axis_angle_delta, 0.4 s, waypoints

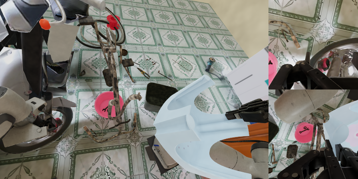R 33 -416 888, 17 39 -90, -23 91 35, 12. L 300 271 483, -16 0 -99, 4 100 -1, 76. Camera 65 -4 1218, 40 -33 -86, -36 -91 19

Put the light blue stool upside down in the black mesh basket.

right position: 3.5 -3.3 0.9; rotation: -0.10 -0.06 -0.99 41.6; gripper: 0.0
left position: 0.0 0.0 0.0; gripper: 7.6
